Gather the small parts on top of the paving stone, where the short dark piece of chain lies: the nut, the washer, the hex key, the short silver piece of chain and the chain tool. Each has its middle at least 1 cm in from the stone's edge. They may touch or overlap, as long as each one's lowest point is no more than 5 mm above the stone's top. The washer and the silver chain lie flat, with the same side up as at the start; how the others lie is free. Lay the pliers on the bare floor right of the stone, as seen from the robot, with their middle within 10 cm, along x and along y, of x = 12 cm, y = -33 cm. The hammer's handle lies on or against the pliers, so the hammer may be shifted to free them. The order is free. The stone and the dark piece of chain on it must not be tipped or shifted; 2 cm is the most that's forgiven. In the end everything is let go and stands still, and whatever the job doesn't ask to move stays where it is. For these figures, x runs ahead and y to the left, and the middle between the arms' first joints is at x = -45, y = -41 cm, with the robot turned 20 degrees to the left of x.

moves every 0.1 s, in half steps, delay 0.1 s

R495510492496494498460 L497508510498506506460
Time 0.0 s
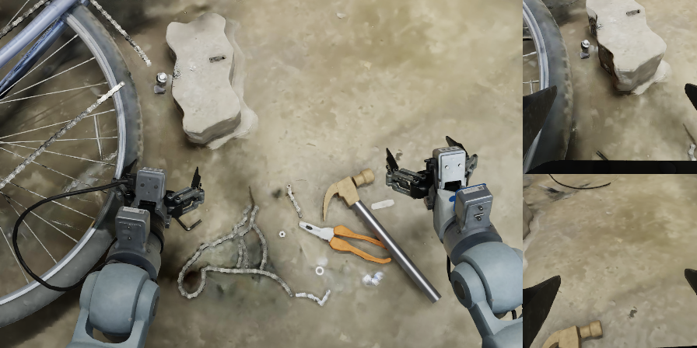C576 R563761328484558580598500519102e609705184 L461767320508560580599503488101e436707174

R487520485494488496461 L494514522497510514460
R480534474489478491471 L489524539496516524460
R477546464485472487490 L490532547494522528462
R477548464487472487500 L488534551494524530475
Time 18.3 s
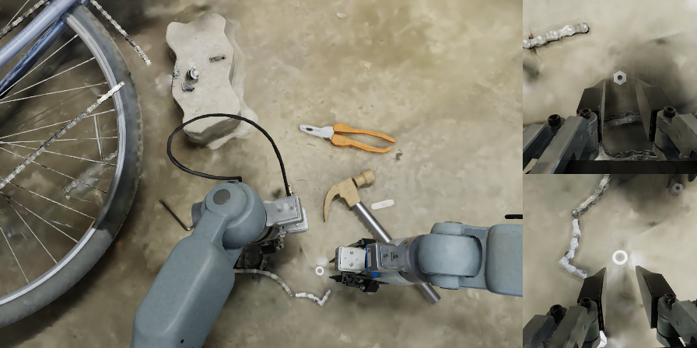C576 R534808277451587502503499600027e634679265 L508815296526596506517501402025e451722215

L506506500e493500508
L506506500e493498508
L500506500
L502506500
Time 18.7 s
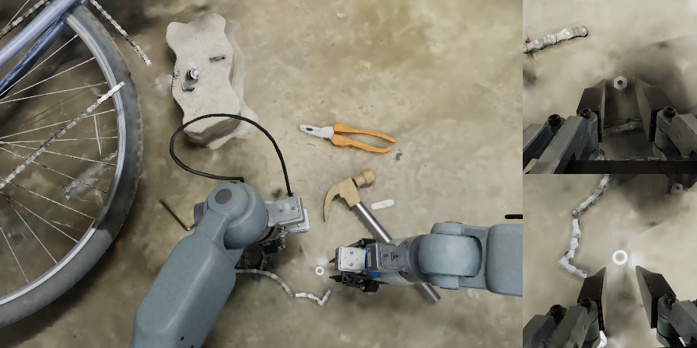C576 R534808277451587502503499600027e634679265 L509816296526596506517501401025e450722216

L504504500
L504502500500502498482
L502502498500502500482
L500502498500500500489
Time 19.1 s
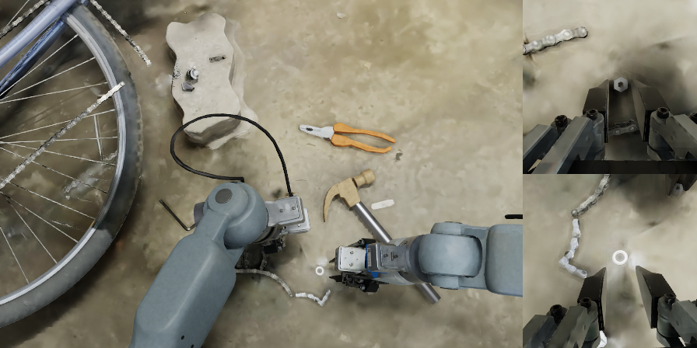C576 R534808277451587502503499600027e634679265 L510817296526596506517501401014e450722216

hold
hold
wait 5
R513502487 L492478503
R526502474 L486456505
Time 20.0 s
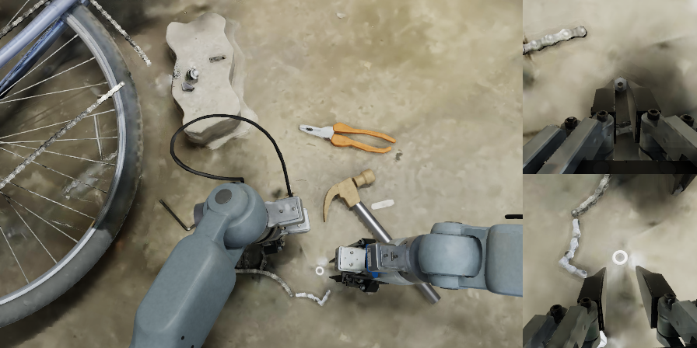C576 R534808277451587502503499600027e635679264 L509816296526596505517501401010e450722216

R535502457 L474444526502504500500
R536500451 L471446540502506500500
R540502449 L466456556502508502500
R540502449 L467466560500510500500
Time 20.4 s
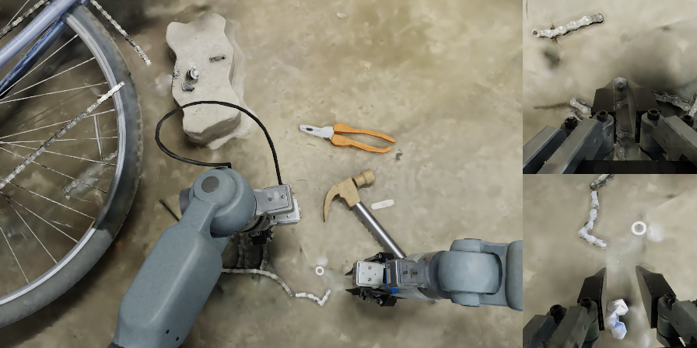C576 R543809270451587502503499600027e639676260 L504808300526597504513501401010e445720219

R536506451 L465474559498508500500
R534510454 L459478559498508502500e467482566
R521520467 L461478559500508502500e463476567
R513530483e497518486 L459478559500510504500
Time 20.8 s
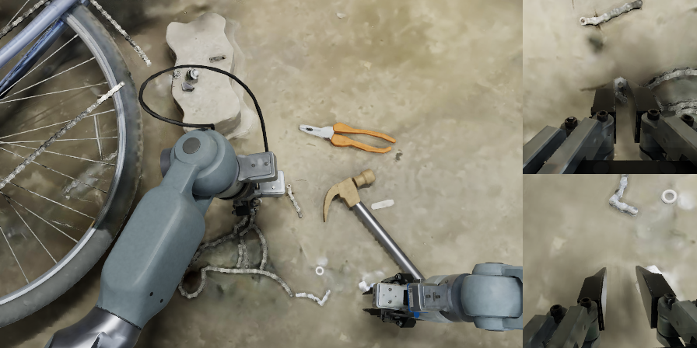C576 R550810261451587502503499600027e642674256 L497802312526597502507500400010e441718231

R502524494e495518490 L464478555498510502500
R498516500 L463478557498508502500
R494508502 L459480557500508502500e469466564
R496506502 L461478557500508502500e465460567
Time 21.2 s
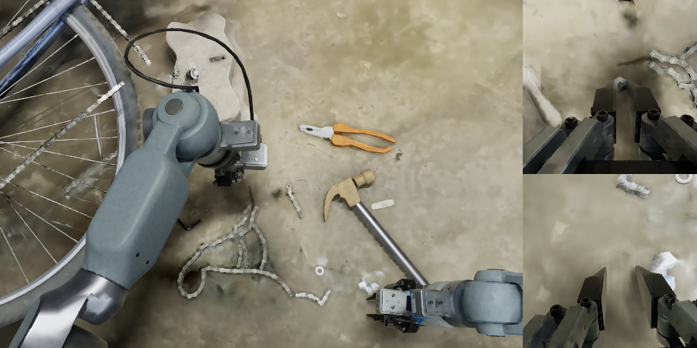C576 R552815260451587502503499600027e642676254 L490798323525597499500499400010e437714243

R496504502 L453478559500510504500
R496502504 L464478555498510502500
R499500510 L462478555498508502500
R501500514 L466478556498508502500e487456563
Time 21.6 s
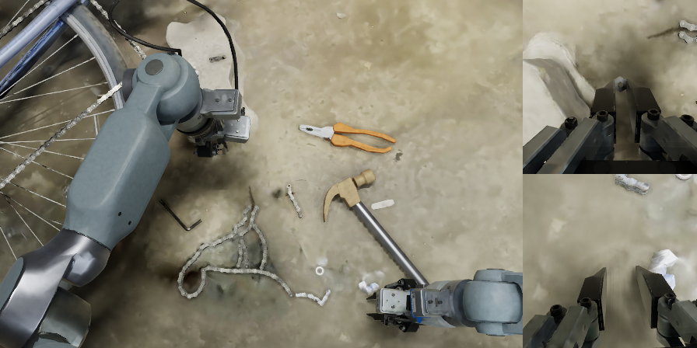C576 R552815260451587502502500600027e641677254 L482794334523597497493499400010e433707255

R504500522 L465478558498508502500e487450565
R508500525 L453478559498508504500
R510500525 L457478557498508502500
R510500523 L464478555498508502500
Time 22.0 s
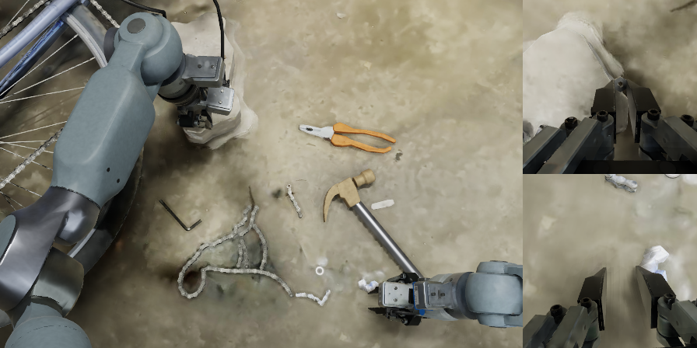C576 R553815263451587501502500600026e641676255 L475790345522597494486497401010e432699267

R507496517 L468498550498506502500e514456555
R501494510 L471518544498506502500e522458554
R492478505 L474526522
R480462502 L492520505
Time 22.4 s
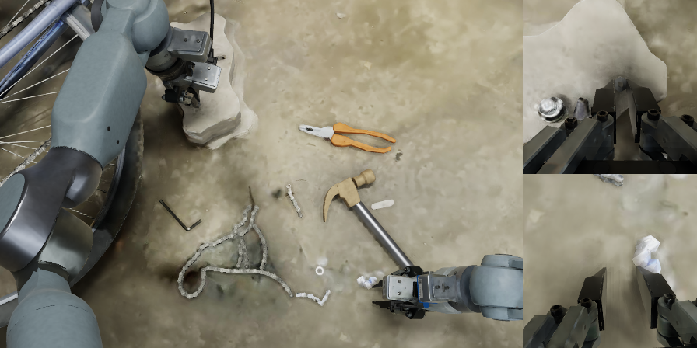C576 R555815265451587502502499600026e642675255 L469791355521598492481496402010e436692276

R461464513 L498514500
R448474522 L500508500
R442482530 Le492488505
R444488530 Le489486507
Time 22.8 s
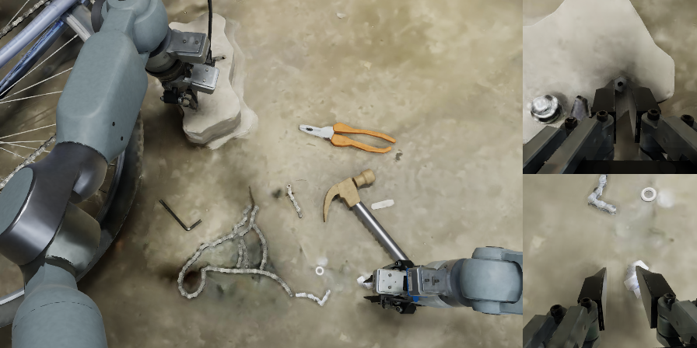C576 R549810268452588502503500600026e642674257 L469794355521597492481496402010e438691278

R462494519 L492498503
R469496516e490516501 L496498502500498500512
R473498516e490516501 L500498502500498500512
R467496517 L500498500500500500509
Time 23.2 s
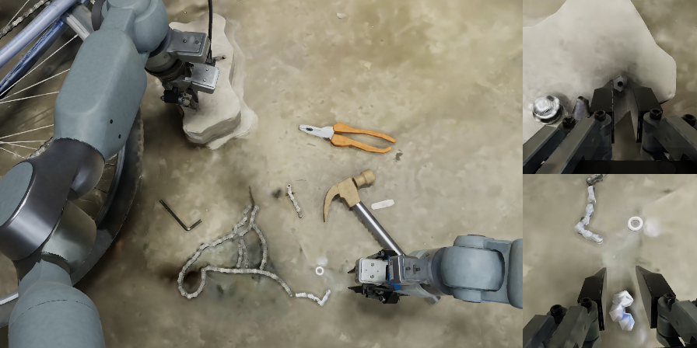C576 R542809272451587502502499600026e639677259 L468794355521598492481496402015e437690279

R475498514
R485498509
R487498509 Le489486507
R485498509 Le489486507
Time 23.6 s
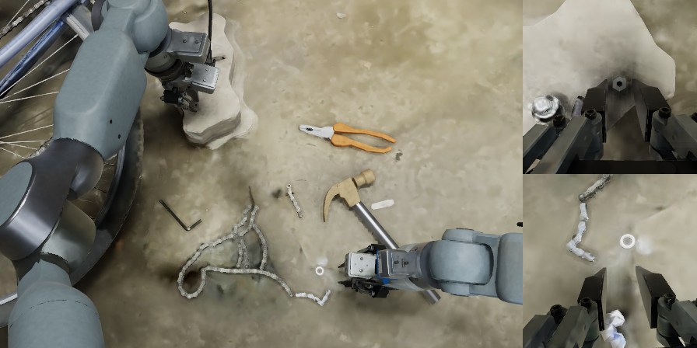C576 R538808274451587502502499600026e637679260 L469794355521597492482496402021e437690279

R483496511 L492500501
R483496511
R483498509 L504502498
R485498507
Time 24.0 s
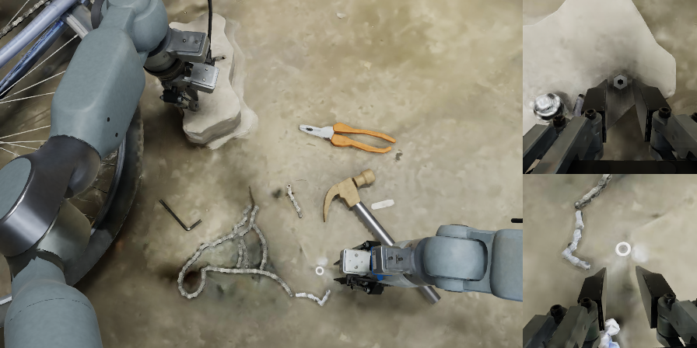C576 R536808276451587502502499600026e636680261 L468794355520598492481496402021e436688279

R492498505
R496498504
R496500502
R496500502
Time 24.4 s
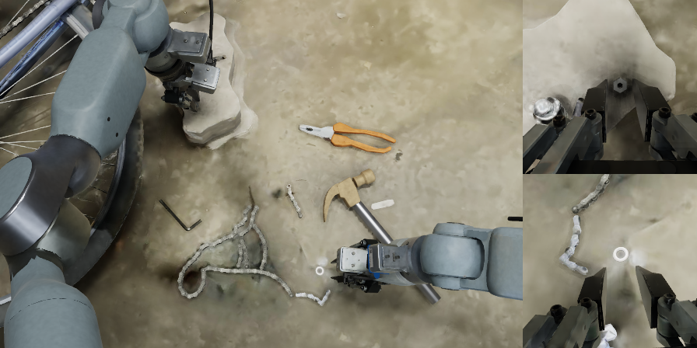C576 R535808276451587502502499600026e635680262 L469794355521598492481496402021e436688279

hold
hold
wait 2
R492514499 L499478492
R484526499 L499456486
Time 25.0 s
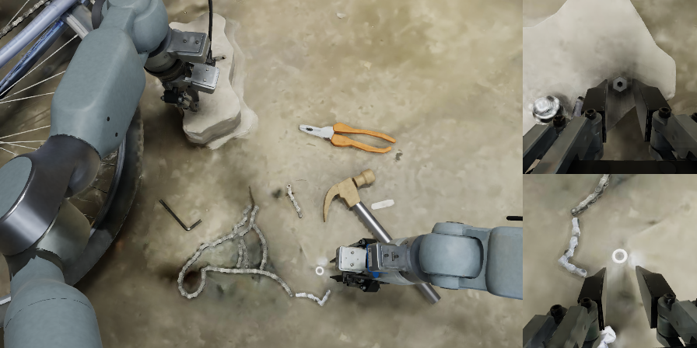C576 R534808277451587502503499600026e634681262 L468793355520598492482496402021e434688279

R480532498 L502466468502488498500
R482532501 L510484453504476496500
R488522501 L505506434502474496500e431516432
R494512502 L509512433502476496500e439512433
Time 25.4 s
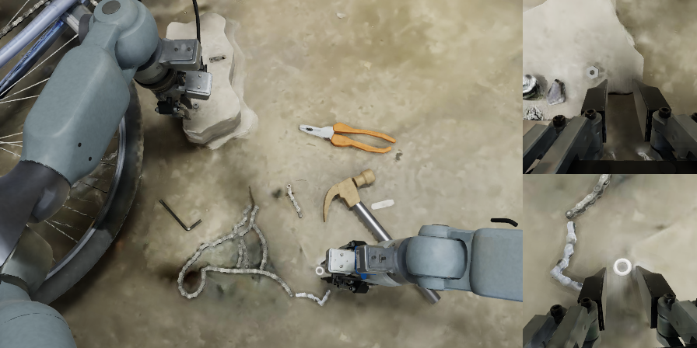C576 R530814276451587502502500600026e630685263 L466788347522598496496497400021e423690270

R498506502 L506518428502476498500
R496504502 L508520426502476498500
R496504500 L506518428502476498500
R498504500 L507516430502474496500
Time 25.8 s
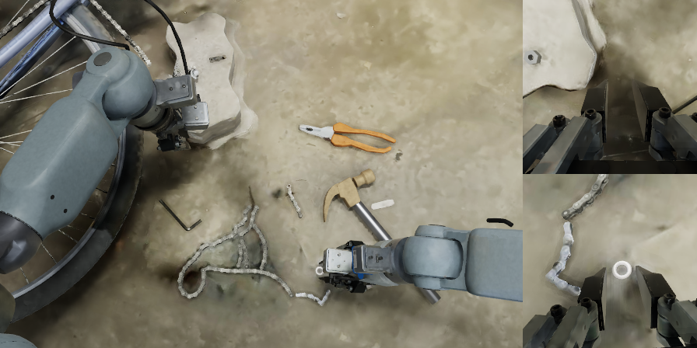C576 R530815277451587502503499600026e629686263 L465792334522597502516498401021e413693255

R500504498 L505516430502474496500
R502504498 L506516428502474496500
R502504498 L506516428502474498500
R502504498 L504516428502474498500
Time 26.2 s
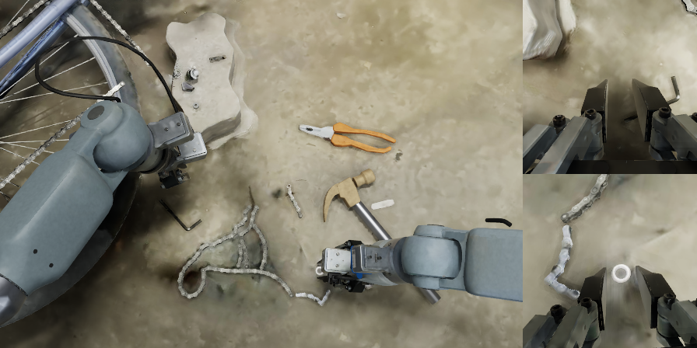C576 R529815277451587502503499600026e629687263 L465796320522597509536500407021e410698238

R502504498500500500483 L506516428502474496500
R502504498500500500483 L512516427501468492500e614588346
R502504494498500500488 L502510452500478494500
R503504492498500500493 L500508470502482496500
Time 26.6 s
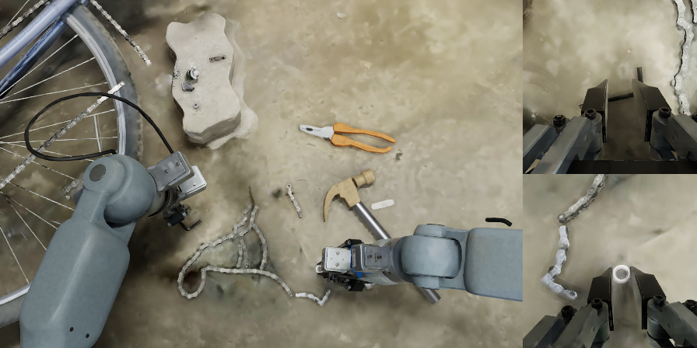C576 R529816278450587502503499600016e629687263 L465800307521597513552501414021e424712213

R503504492500500500493 L498512474504482498500
R503504492500500500493 L507516466502484496500
R505504492 L500510478500488498500e553516458
R504504494 L503510490500494500500e556516476
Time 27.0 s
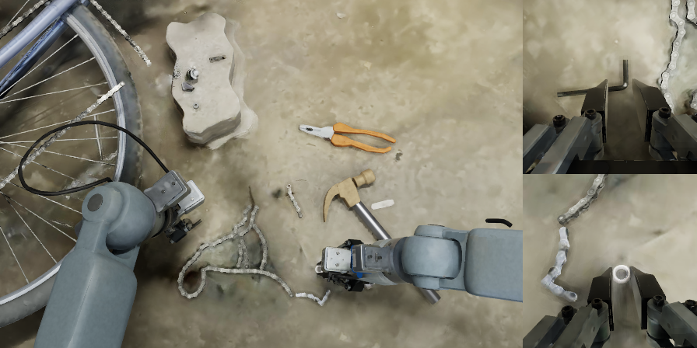C576 R529816277450586503503499600016e629687263 L464803301520596517561502421021e432715203

R504504494 L508510497
R505504492 L504514496
R504504494 L500516496e533508494
R504504494 L504516496e541510493
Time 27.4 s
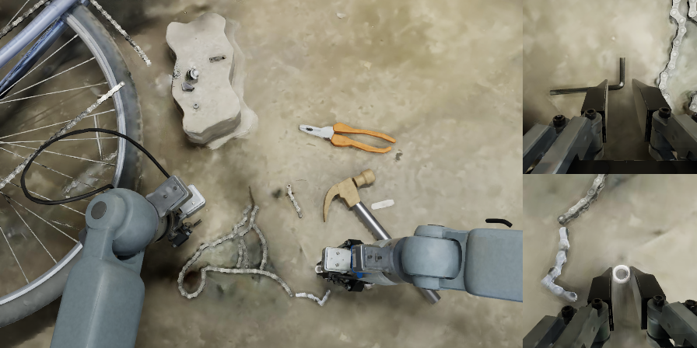C576 R529816277450586503503499600016e629687263 L465805300519596518562502422021e439718200

R505504492 L506516494
R504504494 L500512496
R504504494 L500506498
R504504494 Le512502497
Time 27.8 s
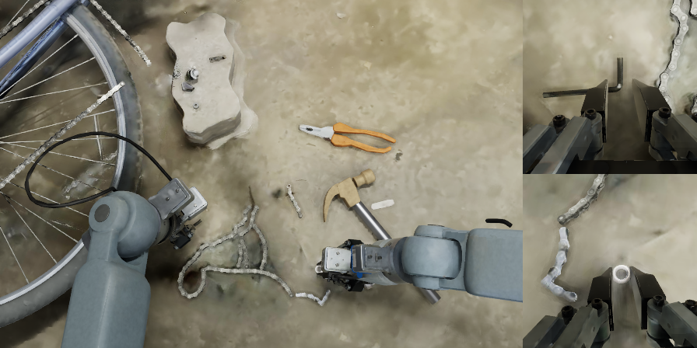C576 R529816277450586503503499600016e629687263 L465808300520596518562502422021e444719200

R505504492
R504504494
R504504494
R505504492
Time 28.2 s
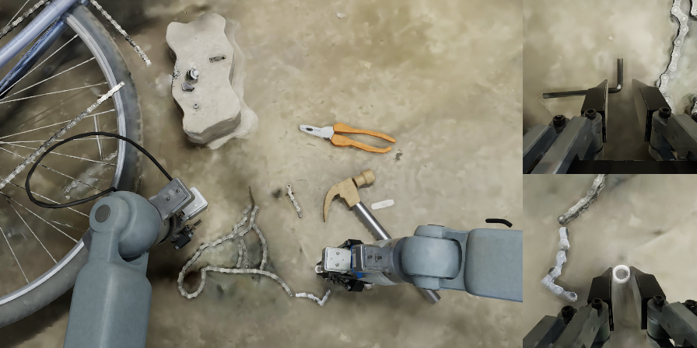C576 R529816277450586503503499600016e629687263 L466808300520596518562502422021e445719200

R504504494
R504504494
R505504492
R505504492
R504504494
R504504494
R505504492
R502480496 L504516502
R498458500 L506530504
R480444523 L508536507500502500500
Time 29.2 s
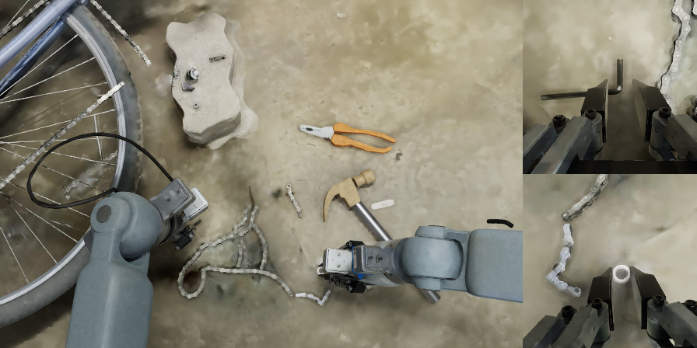C576 R530814277451587502503499600016e629686263 L466810300520596518562502422021e446719200

R465444539500502502490 L510536507
R458456551 L508524505
R450468552500502504490 L506514502
R452474554500504504490 L502506504
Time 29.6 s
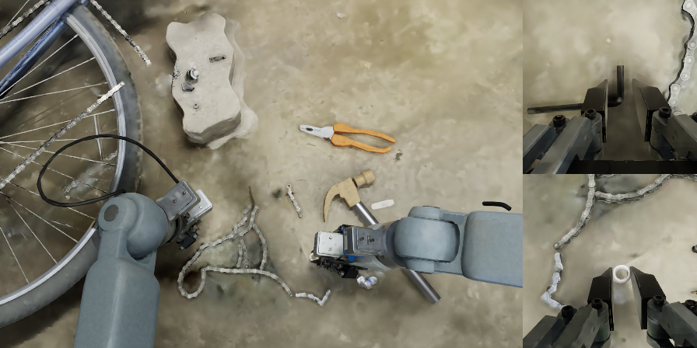C576 R524806283451587502505501600016e629684267 L467816301520596518562502421021e448720202

R459480561 L504504502
R459480559502504502490 L504502502
R457480561 L504504502
R459480557500504502490 L504504502
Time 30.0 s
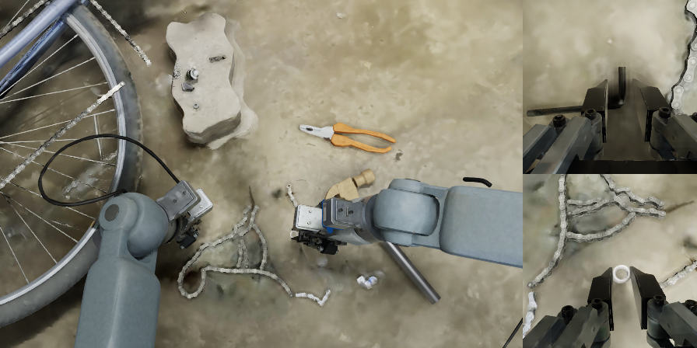C576 R515802294450586503507501600016e623685272 L467817301520596518562502421021e449720202

R459480559 L502504500
R459480559500504502490 L502504498
R459480561 L502504498
R459480561502504502490 L502504498498500500480
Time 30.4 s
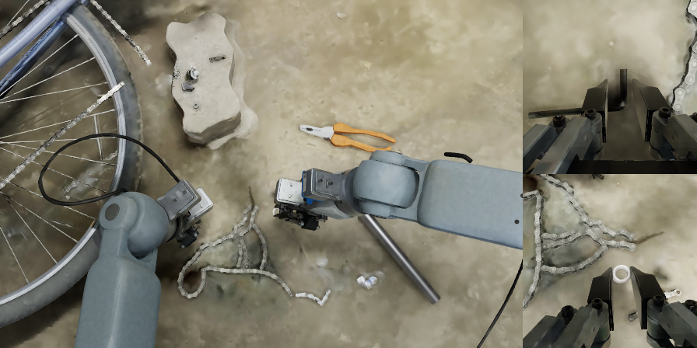C576 R507799304449586503510503600016e617687277 L467816302520596518562502421021e449720203

R459480561 L502504498498500500480
R459480557500504502490 L500504500500500500488
R459480559 L500502500500500500493
R461480559500504502490 L500502498500500500493
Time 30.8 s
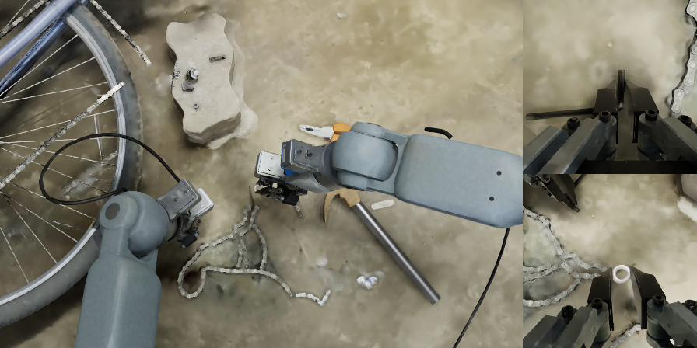C576 R498796314448585504512503599016e609687282 L468817302520596518561502421008e449720203

R461480559 L500502498500500500493
R461480559502504500490
R461480561502506500490
R459480557500504502490
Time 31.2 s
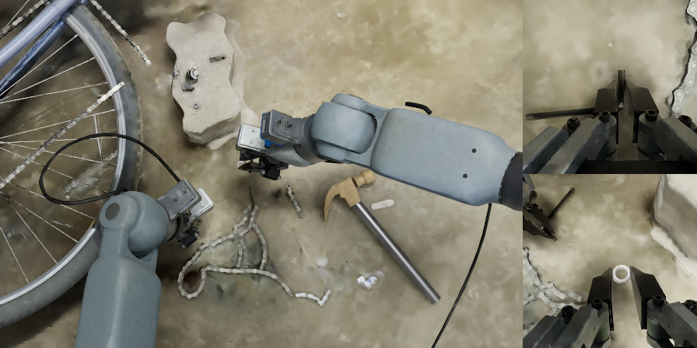C576 R490792325448585505514503599016e601687287 L468817302520596518561502421008e449720203

R461480559500504502490e452484530
R461480561e450482530
R461482561502504500490
R464482555
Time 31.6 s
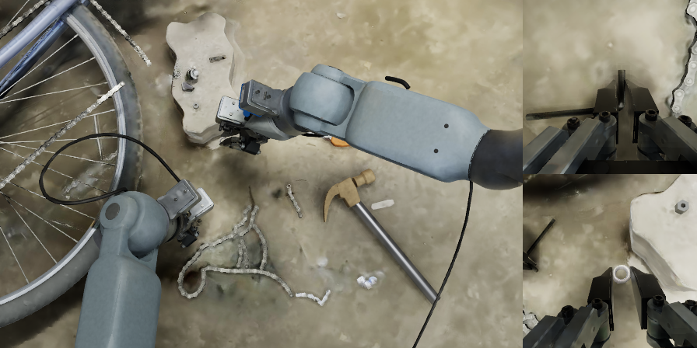C576 R482789336447585505517504598016e591685292 L468817302520596518561502421008e449720203

R468484550500504502490
R477486540
R484500531
R484510525
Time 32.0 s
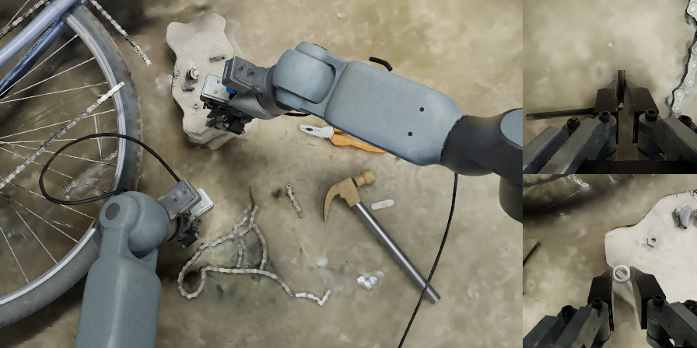C576 R476787343447584506519505598016e582684294 L468817302520596518561502421008e449720203

R488512521
R495512518500502500490
R495510514
R495512508e484496505
